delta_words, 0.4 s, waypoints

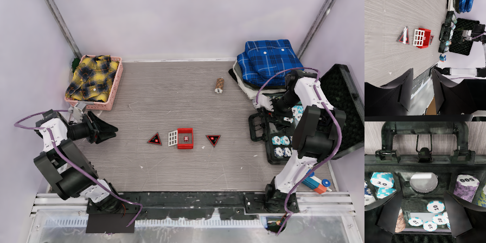R 386 869 504, -26 96 -3, 4 4 100, 68. L -284 796 423, 71 46 53, 44 -88 18, 33. Camera 955, -2 87 50, 100 2 0

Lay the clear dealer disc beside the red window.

R right 2 down 35 away 1 tipaway 1 close 1 L right 0 tipaway 0 open 1
